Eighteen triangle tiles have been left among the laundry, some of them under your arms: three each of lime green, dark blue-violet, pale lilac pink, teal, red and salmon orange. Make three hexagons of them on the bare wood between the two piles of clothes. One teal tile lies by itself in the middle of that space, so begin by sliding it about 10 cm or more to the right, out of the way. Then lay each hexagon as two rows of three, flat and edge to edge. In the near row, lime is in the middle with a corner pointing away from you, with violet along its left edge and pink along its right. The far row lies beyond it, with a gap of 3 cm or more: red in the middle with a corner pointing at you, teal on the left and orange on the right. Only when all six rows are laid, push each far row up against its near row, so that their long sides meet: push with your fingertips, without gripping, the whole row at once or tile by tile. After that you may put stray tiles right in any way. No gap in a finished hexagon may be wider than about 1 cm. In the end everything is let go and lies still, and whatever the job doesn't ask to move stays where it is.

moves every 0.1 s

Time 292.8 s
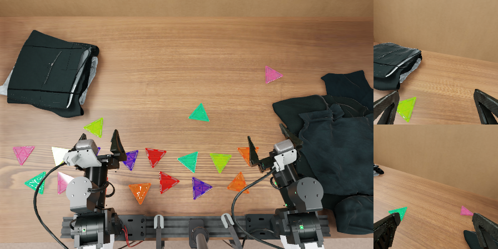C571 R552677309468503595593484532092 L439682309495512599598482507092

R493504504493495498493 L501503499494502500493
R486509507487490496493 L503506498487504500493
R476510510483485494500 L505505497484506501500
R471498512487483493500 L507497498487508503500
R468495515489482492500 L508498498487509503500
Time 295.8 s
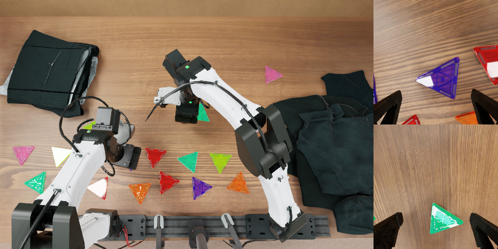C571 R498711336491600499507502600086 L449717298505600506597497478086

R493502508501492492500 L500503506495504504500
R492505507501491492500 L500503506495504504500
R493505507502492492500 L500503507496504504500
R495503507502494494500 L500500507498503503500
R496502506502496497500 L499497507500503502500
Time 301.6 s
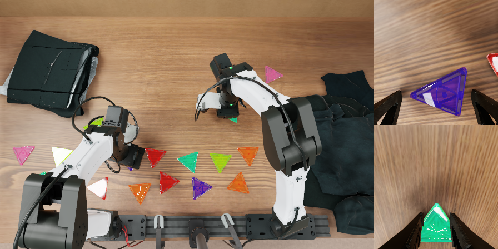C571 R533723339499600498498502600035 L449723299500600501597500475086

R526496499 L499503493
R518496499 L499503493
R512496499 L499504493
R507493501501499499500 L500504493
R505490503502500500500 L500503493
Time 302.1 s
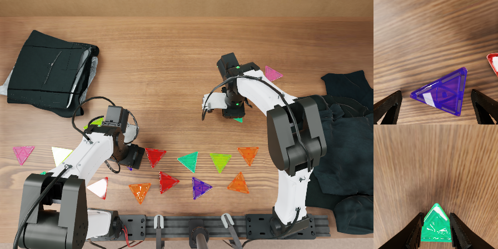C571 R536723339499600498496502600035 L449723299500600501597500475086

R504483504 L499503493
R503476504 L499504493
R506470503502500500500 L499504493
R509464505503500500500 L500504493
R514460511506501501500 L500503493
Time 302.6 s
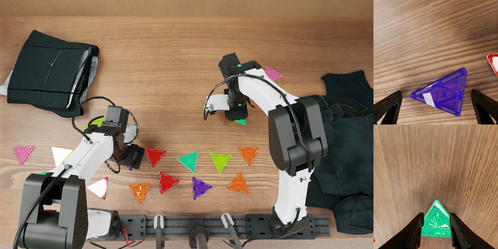C571 R539721336502600492497508600035 L449723299500600501597500475086

R519458514508501502500 L499503493
R514464514508500502500 L499504493
R507471512507499502500 L499503493
R500477510506499502500 L500503493
R498479509506499502500 L500503493
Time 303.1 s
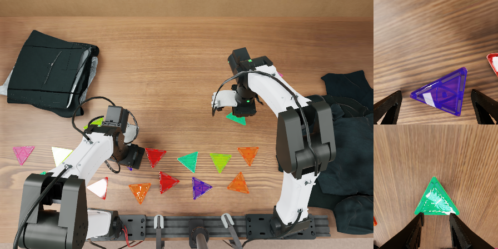C571 R544717337502600494497506600035 L449723299500600501597500475086

R498479509506500502500 L499504493
R498479509506500502500 L499504493
R499481508505500502500 L499504493
R499487506503500501500 L499504493
R500495502 L500503493
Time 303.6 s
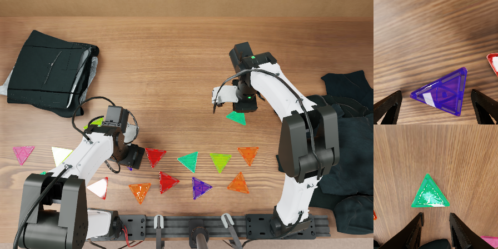C571 R543711339501600499497501600035 L449723299500600501597500475086

L500504493
R501502499 L499504493
R501502499 L499504493
R500502499 L499503493
R500502499 L499503493
R500502499 L499504493
L500504493
L500504493
L499504493
L499504493
L500503493
L500503493
L499503493
L499504493
L499504493
L499504493
R502494492500507500540 L500504493498500499470
R503487485500515500540 L500503493498500499470
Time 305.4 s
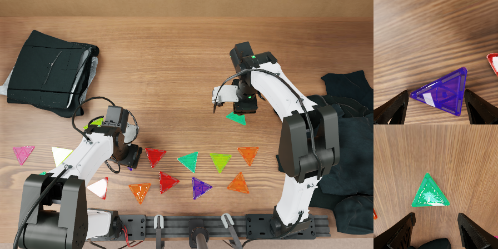C571 R543711339501600498499502600065 L449723299500600501597500475066

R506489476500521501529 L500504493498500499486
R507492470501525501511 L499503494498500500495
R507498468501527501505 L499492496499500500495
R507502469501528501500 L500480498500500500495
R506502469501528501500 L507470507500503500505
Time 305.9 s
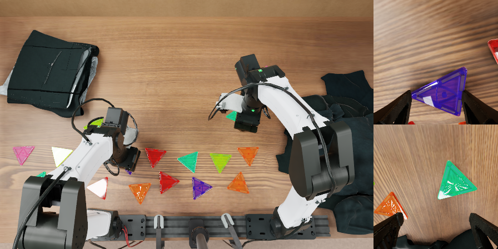C571 R547709327502600497527502596084 L449722295500600495597499475062

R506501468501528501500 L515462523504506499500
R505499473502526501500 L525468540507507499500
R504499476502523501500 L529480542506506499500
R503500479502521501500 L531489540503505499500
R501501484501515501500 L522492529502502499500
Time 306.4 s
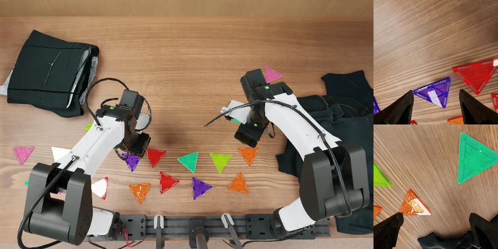C571 R549709317501600497552501586084 L458715306499600498594500466057

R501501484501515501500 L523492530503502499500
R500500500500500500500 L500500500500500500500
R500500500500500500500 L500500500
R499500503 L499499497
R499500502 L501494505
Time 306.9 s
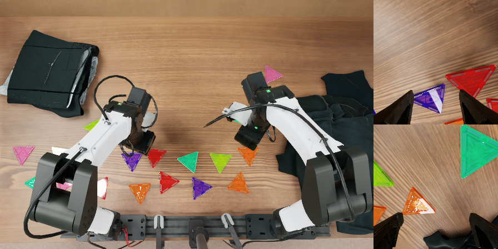C571 R550709315501600498556501583084 L461716307499600496593500464057

R499500502 L501494506
R500499498501504500500 L501485494503501499528
R501497495501509500500 L500475482503502499528
R502496492501512500500 L500469475504502498513
R503498487501514500500 L502477472505502498500
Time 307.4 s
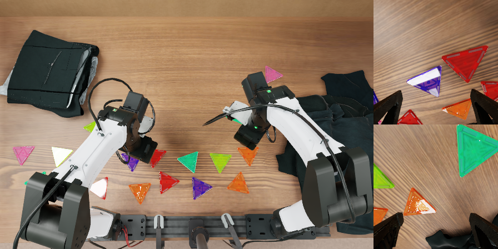C571 R550709315501600498559501580084 L460711301499600496593500463084

R504502482501514500500 L502489466504502498500
R505506480500515500500 L501496459502502499500
R503505485500512500500 L501496472
R502504488501512501500 L501498475503500499500
R502504488502512501500 L501501475
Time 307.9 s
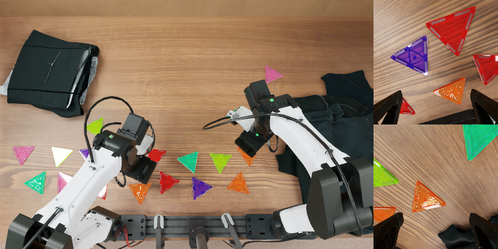C571 R552710309501600497571501570085 L460710286499600499592500460084

R502505487502512501500 L500502473502500499500
R502504489502511501500 L501500478502500498500
R501503492501508501500 L501499487
R500507494501508501500 L502502491
R500510495501508501500 L502505493501500499500
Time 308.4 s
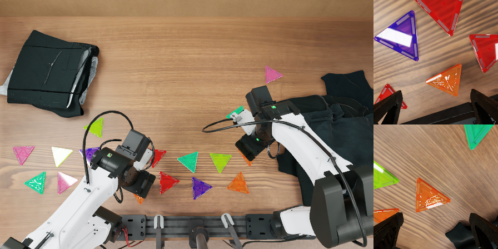C571 R552711306501600499577500563085 L459712278499600499591500459084

R500511494501509500500 L501507492
R501510494500508500500 L502505496502501499500
R500510494500507500500 L502504497503501498500
R500510494500507500500 L502503498503501498500
R501511494500506500500 L502504497503501498500
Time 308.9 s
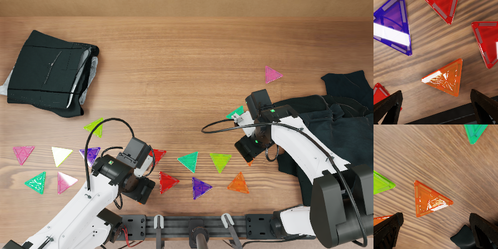C571 R552714306501600499582500557085 L459715275499600499591500458084

R500510494500506500500 L503503498
R500508494500504500500 L503501499
R500506494499503500500 L503498502
R500505495 L503497503
R500504496 L503497503
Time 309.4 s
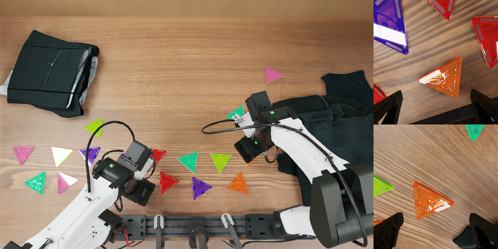C571 R552715305501600499584500555085 L459716274500600500591500458084

R500504496 L503497503
R500504496 L502497503
R500504496 L501498502
R499503497 L501498502
R499501499 L501499502
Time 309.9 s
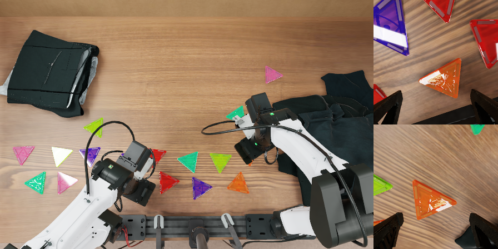C571 R553716304501600499585500553085 L460716274500600501591500458084

L501499501
hold
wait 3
R500506500 L501505499499499500500
R500511499 L501511498498498501500
R500513497 L501515495497498501500
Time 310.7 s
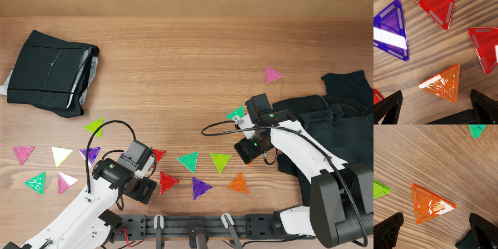C571 R553718305500600501585499553085 L461717276501600503591500458084

R501513495 L498517491495497502500
R501513495 L497515490495497502500
R501510496 L497512491496498502500
R501510496 L497512491497499501500
R500510497 L497513492497499501500
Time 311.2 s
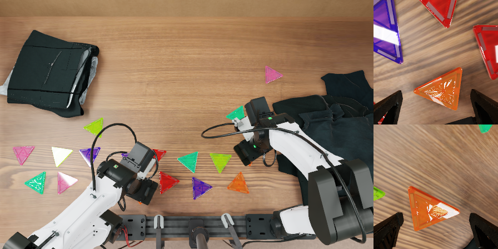C571 R553721304500600501585499553085 L461720275501600502592500460084

R500512497 L497514492497499501500
R500510497 L497512492496499502500
R501507496 L497509492496499502500
R500505497 L497507493497499501500
R500504497 L497506493
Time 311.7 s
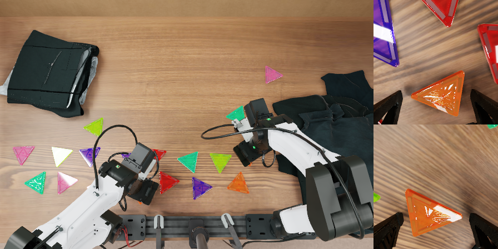C571 R553723304500600500585500553085 L461722275501600501592500460084

R500504498 L497505493497500501500
R500504497 L497505493497500501500
R500503498 L498504495
L498503496
L499501498
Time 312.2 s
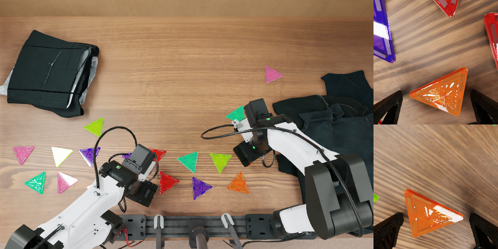C571 R553723304500600499585500553085 L460724274500600499592500460084

hold
hold
R500501499500499500472 L500500499500500500471
R500501499500499500472 L500500499500500500472
R501501499500499500486 L500500499500500500487
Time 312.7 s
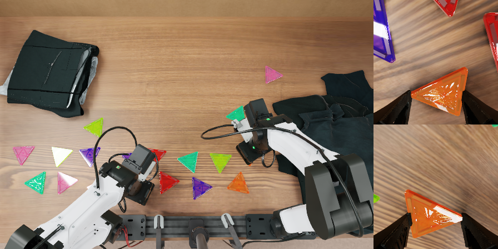C571 R553723304500600500585500553062 L460724273500600499592500460062

R501501499500500500495 L500500500500500500495
R501501499500500500495 L500500500500500500495
R501501499500500500495 L500500500500500500495
R501501499500500500505 L500500500500500500505
R501501498
R500490501 L501490501
R499480504502500500500 L502480503501500499500
R493470509502507500500 L501470515502493499500
R485461520504515501500 L504463531505486498500
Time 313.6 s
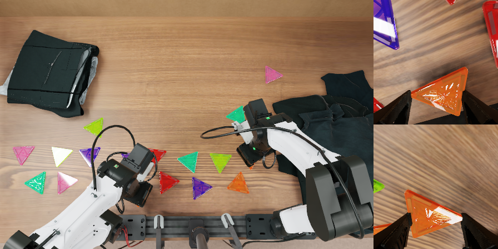C571 R552721301502600494586502551062 L459719273498600496593500463062

R476465533506519501500 L502470544505483498500
R471475537507520501500 L499482548503483499500
R469486535504520501500 L496489550502485500500
R480491522502515500500 L498491537503490500500
R481491524502516500500 L499491539504490499500
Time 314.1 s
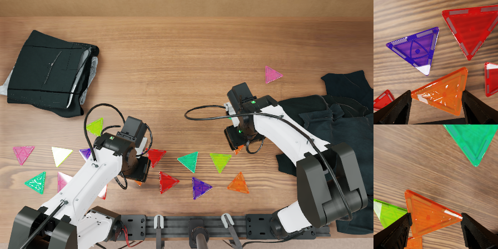C571 R542715311501600497594500533062 L458715287499600495598500482062

R477490528503516500500 L497492544504489500500
R470490534503518501500 L496493553504486500500
R479491524503514500500 L497493539504490500500
R480491524503515500500 L497493539504489500500
R477491527503516500500 L496493544504488500500
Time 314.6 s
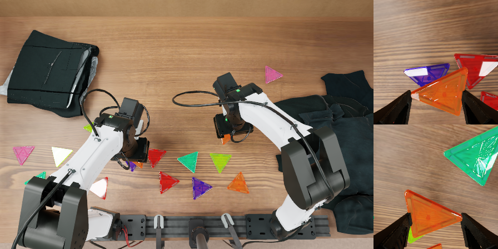C571 R533715320501600497599499517062 L457714300500600495600500496062

R470491533503517501500 L494493553504485500500
R479491524503513501500 L495493540504489500500
R479491524503514501500 L495493539504489500500
R477490527502515500500 L495493543503488501500
R470491533503517500500 L494494552503485501500
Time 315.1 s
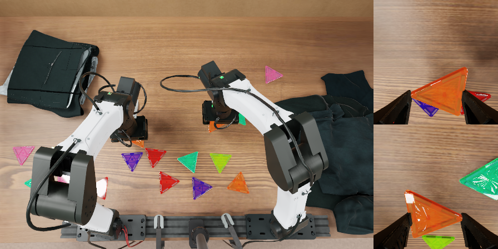C571 R524714329501600497600499500062 L456714316500600497599500510062

R478492524503513501500 L494495538502488501500
R479492524503514501500 L493495536502488501500
R477491526502515500500 L492494540502487501500
R470492532503517501500 L492494550503485501500
R478493523503513501500 L493495537502488501500
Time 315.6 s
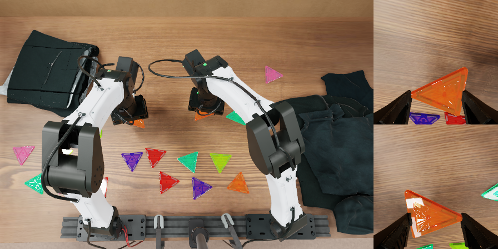C571 R514715337501600497599499484062 L455714330501600497597500525062

R481492521503513501500 L493495533502488501500
R483491520502513500500 L493495532502488501500
R480492523503513501500 L492496535503488501500
R483494519503512500500 L492497530502489501500
R486494515503510500500 L493496524501491501500
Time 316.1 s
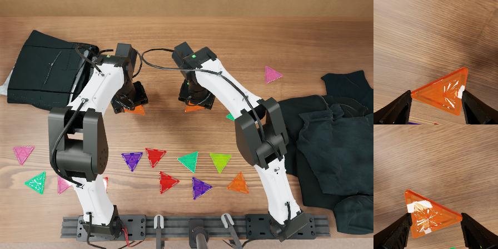C571 R507714343501600497595498470062 L454714340501600498593500537062

R490495513503510500500 L494499521502491501500
R492497512503510500500 L494501519502491501500
R494498511502510500500 L494502517502490501500
R495499510502509500500 L494502517502490501500
R494499510502509500500 L494502516502491501500
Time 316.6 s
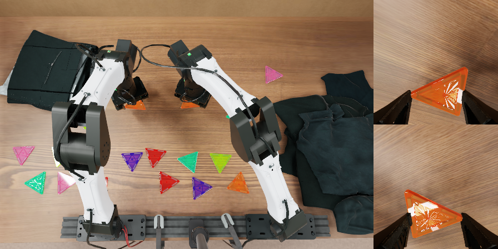C571 R505716346501600498592498460062 L453715344501600497589501545062

R494499510502509500500 L494502516502491501500
R495497508502507500500 L494501514502493501500
R497496506502505500500 L494499512502495501500
R498494505502503500500 L495498511502496501500
R498494506 L495497511502497501500
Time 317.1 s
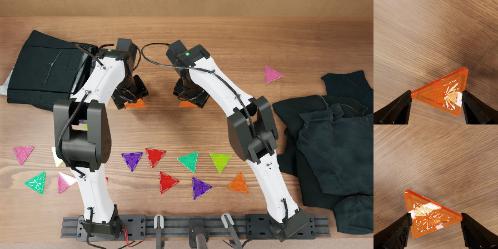C571 R504717347501600497588498453062 L453716345501600497586501550062

R498494506 L495497510502498501500
R498494506 L495498510502498501500
R499495504 L495498507
R500497502 L497499504
L498500501
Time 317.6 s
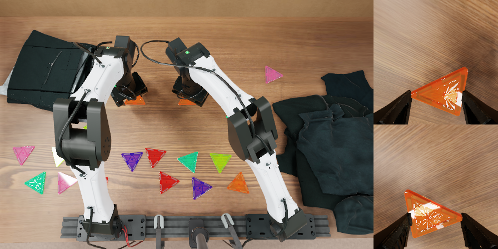C571 R503715348500600499588499452062 L452716348501600499585500552062

hold
hold
hold
hold
hold
hold
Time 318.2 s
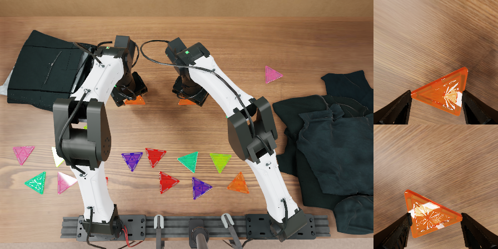C571 R503715348501600499588499452062 L452716348501600499585500552062

hold
R501506501 L500505500
R501511502 L500510499
R502514502 L501513499
R503516501 L501513497
R504515500 L501513494
R505515498 L501514493
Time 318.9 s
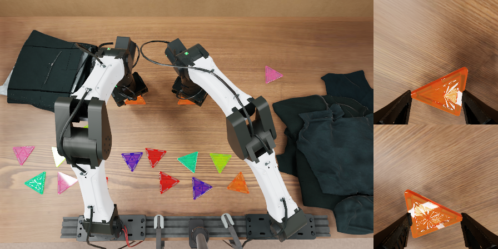C571 R503718349500600500588500452062 L452718349501600500585499552062

R505517497 L501515493
R505518496 L501516492
R505516495 L501514492
R505513495 L501511493
R505510496 L501508493
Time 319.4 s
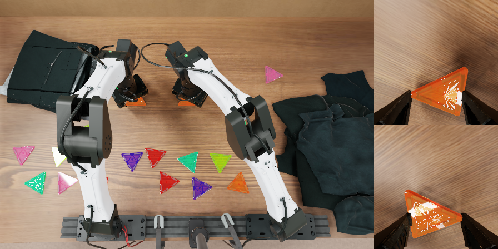C571 R503720349500600500588500452062 L452721349501600500585500552062

R505509496 L501507493
R505509496 L501507493
R505509496 L501507494
R503505497 L501504495
R502502499 L501502497
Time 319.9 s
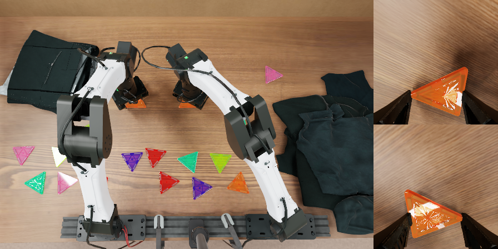C571 R503723348501600499588498452062 L452723347500600498585501552062

L501501499
hold
hold
hold
hold
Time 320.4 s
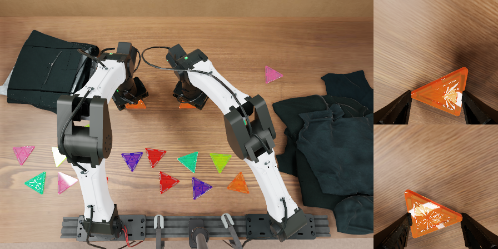C571 R504723348501600498588498453062 L452723347500600498585501552062

R500499501501501500524 L500500500501500500524
R501499501501501500524 L500500500501500500524
R501498500500501500513 L500500499500500500513
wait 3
R498492504502501501500 L500494504502500500500
R496486507504500502500 L501489508504500500500
R496474507504500503500 L501478508504500500500
